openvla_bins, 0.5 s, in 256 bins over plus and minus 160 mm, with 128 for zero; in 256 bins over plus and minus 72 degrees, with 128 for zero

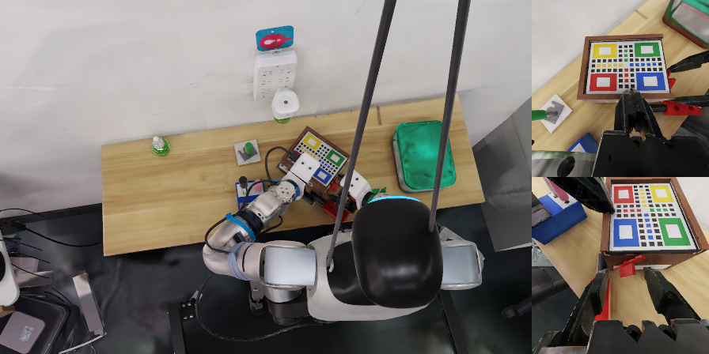R 180 30 1205, -62 -26 74, 61 -76 23, 46. L 102 -8 1180, 46 -36 82, 78 61 -17, 0. Camera 1220, 0 -27 -96

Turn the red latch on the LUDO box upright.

128 128 128 128 128 128 135 128 128 128 128 128 128 0
